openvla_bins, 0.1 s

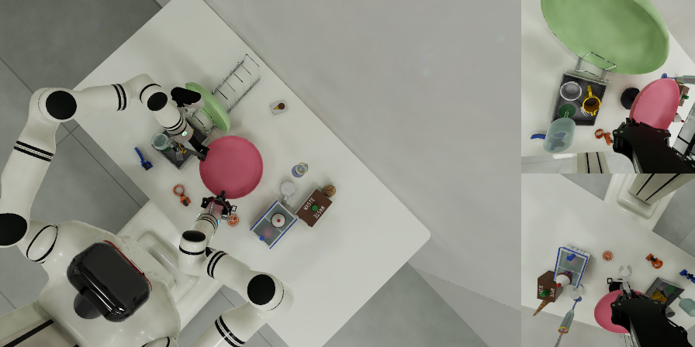R -120 80 1206, 10 -28 96, -96 -29 1, 12. L -180 -51 1234, 25 43 87, 87 30 -39, 4. Camera 1354, 1 -7 -100

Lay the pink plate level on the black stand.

127 129 128 128 128 128 0 128 129 128 128 128 128 0
